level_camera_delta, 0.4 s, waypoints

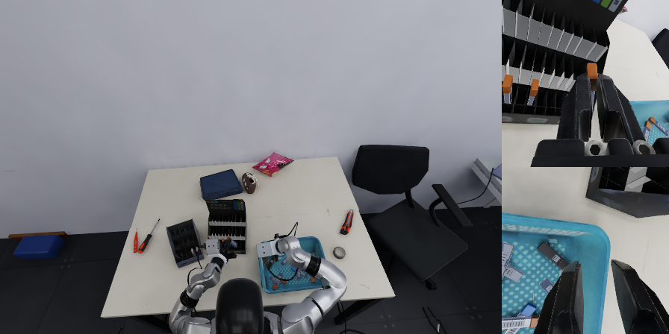R 40 940 385, -43 86 29, -21 -41 89, 27. L -125 918 409, 26 32 91, 89 -45 -10, 5. Camera 1077, -3 75 66, 100 3 0

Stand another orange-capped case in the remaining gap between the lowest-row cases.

R560535471524429457501 L449501503503492548495
